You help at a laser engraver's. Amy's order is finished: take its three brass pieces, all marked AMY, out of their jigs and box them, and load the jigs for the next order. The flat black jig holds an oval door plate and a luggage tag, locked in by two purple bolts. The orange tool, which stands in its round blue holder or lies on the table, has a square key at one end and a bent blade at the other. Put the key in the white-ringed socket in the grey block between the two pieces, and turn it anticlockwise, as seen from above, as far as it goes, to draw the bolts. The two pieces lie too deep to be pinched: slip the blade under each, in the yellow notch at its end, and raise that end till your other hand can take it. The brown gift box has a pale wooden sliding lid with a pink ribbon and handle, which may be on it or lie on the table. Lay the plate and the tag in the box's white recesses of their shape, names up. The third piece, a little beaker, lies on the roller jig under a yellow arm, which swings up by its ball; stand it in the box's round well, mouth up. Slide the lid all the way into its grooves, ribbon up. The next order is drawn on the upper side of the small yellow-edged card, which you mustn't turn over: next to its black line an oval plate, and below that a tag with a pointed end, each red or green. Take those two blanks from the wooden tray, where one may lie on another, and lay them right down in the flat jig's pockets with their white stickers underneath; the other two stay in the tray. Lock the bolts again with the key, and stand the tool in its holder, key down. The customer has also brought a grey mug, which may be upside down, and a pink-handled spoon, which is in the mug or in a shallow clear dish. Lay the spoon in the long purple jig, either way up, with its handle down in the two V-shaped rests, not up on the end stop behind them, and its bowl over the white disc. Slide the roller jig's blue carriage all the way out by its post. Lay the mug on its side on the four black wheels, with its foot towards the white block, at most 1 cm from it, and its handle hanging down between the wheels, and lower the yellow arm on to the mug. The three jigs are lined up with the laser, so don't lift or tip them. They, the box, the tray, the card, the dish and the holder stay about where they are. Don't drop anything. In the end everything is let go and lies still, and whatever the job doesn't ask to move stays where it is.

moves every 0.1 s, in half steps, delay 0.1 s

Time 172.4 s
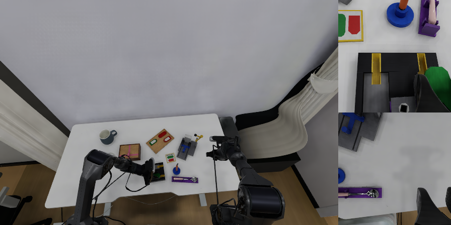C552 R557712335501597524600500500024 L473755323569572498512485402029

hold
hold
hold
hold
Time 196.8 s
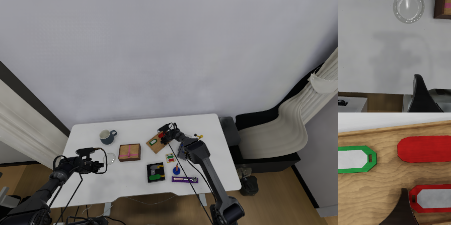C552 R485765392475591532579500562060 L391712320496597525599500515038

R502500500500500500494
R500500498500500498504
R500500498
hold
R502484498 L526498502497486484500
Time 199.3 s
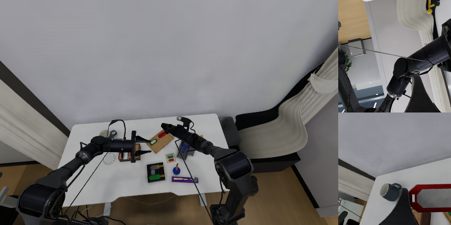C552 R486687370428530563560573533060 L471673332592537515491480598041

R483440352472466550500 L504508502
R488452362470468542500 L504508502
R491460377471470536500 L504510502
R494470407478476526500 L504508502
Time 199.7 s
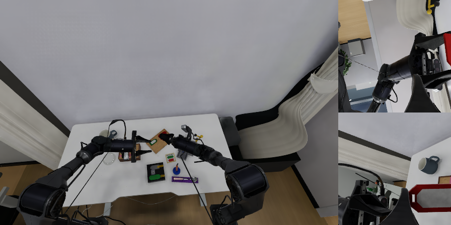C552 R483679347413519545533591527060 L471674333592537516491480598041

R498478430484482519500 L504504500
R500484458491490511500
R500488478497494508500
R501492490
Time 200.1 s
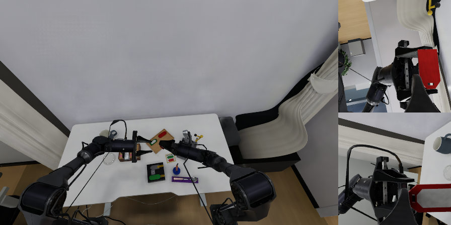C552 R482676337408515536523595520060 L472674333592537515491481598041

R501492494
R501494494
R501496494
R500496496
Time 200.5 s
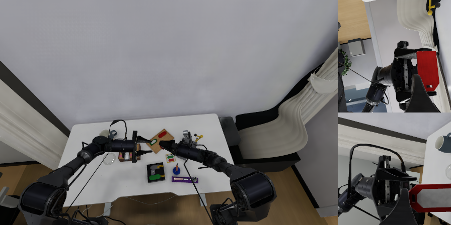C552 R482675336407513536521596520060 L472674333592537515491481598041

hold
hold
hold
hold
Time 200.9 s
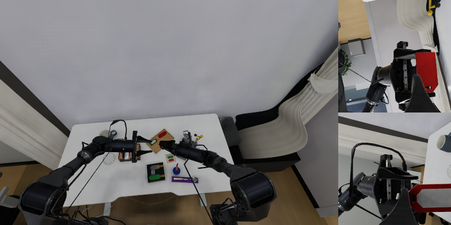C552 R482675336407512535520596520060 L472674333592537515491481598041

L524510506500498500500
L549520512498496502500
L557524515
L551522516
L539516513
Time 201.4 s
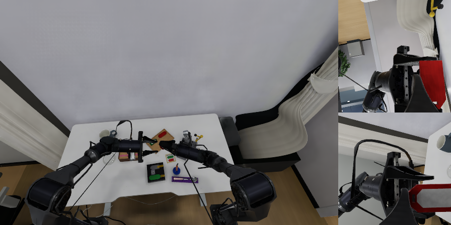C552 R482675336407512535520596521060 L479678334591538516490482598041

L531510509
L518506506
L508502503
hold
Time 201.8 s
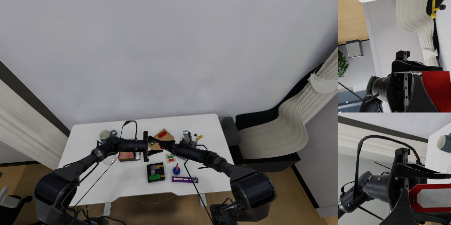C552 R482675336407512535520596521060 L484680336591538516490482598041

hold
hold
L500498500502500500494
L500500500502500500494
L500500500502500500488
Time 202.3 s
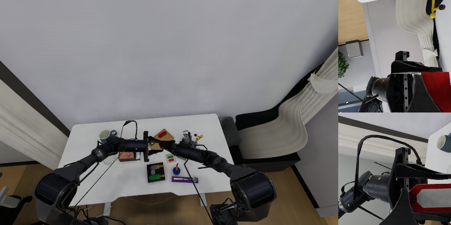C552 R482675336407512535520596521060 L484680336591538517490482598038

L500500500500500500488
L500500500500500500488
L498500500500500500488
L498500500500500500494
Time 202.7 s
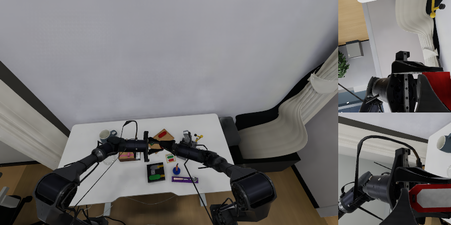C552 R482675336407512535520596521060 L484680336591538517490481598029

L498500500500500500494
L498500500500500500494
L500500500500500500504
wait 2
R500500500500500500514
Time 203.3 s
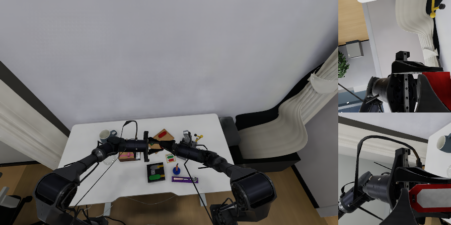C552 R482675336407512535520596521060 L484680336591538517490481598029

R500500500500500500514
R500500500500500500508
hold
hold
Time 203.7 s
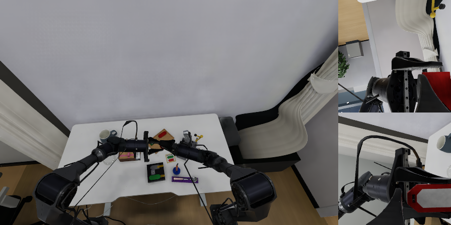C552 R482675336407512535520596521073 L484680336591538517490481598029

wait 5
R525498490 L490528503505502510500
R550496482 L481554506510502523500
R572500502507512493500 L461600513520508546500
R580504525513520485500 L444636517527512563500
R586514570523538470500 L426654522534518573500
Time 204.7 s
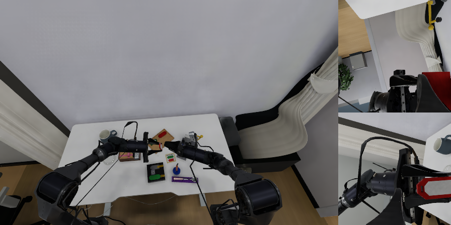C552 R489674334408513537522595522073 L482685337587545518493475597029

R594526602532552459500 L412654525538522575500
R607538616531560446500 L403642528542528576500
R622538621529564440500 L401630530544534576500
R635540608520562435500 L403612534546540574500
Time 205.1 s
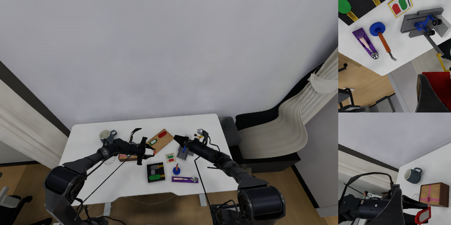C552 R505679349425524562550582528073 L468712341562575521522457588029

R644542595512558431500 L404600538546544572500
R653550569500554430500 L412584543547548566500
R658556550490550427500 L420572545547552564500
R653564519474542430500 L434558547547556560500
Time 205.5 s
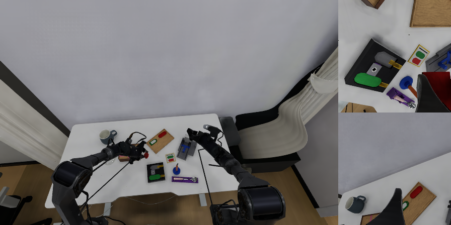C552 R527686362460541582583554513073 L453727347537588529559453566029

R647570497464536433500 L444548547547560558500
R621566474457526444500 L460540545546564552500
R598560462456516454500 L472532544546566548500
R578564434443508463500 L485524535539558537500
